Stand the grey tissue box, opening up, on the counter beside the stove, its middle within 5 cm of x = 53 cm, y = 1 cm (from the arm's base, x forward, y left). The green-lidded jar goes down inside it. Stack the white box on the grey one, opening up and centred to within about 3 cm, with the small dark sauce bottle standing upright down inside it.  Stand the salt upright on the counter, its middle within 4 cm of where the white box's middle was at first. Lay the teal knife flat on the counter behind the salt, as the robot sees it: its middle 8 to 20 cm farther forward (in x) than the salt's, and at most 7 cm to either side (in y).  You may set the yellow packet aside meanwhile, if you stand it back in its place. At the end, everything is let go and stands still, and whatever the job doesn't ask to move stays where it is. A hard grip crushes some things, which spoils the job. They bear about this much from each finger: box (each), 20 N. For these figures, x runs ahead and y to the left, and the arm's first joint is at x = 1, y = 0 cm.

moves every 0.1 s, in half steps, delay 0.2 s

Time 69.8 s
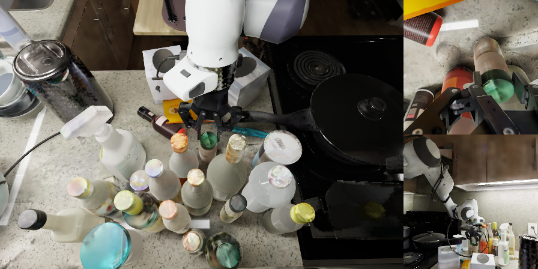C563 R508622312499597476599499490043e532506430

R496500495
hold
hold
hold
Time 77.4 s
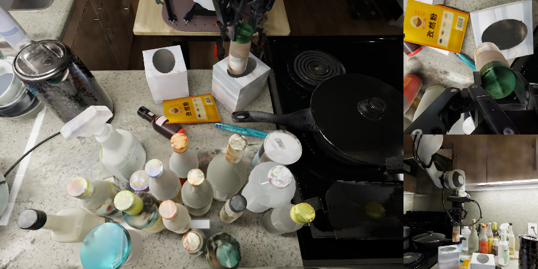C563 R529580358504600496585498552044e514482474

R504540519495478504490
R495522496495486504490
R491500484494492505490
R491488477492496503490
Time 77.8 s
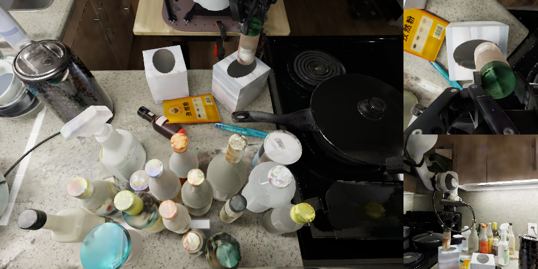C563 R533588368505600499578497563044e511481479

R490484475492498503490
R490484475492498503490
R490486480495498504490
R491488484
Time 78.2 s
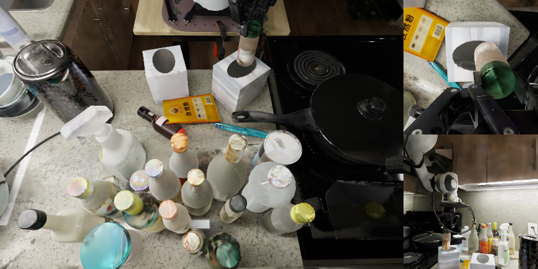C563 R533588366505600497577498564044e511481480

R493492487
R495496494
R496500498
hold
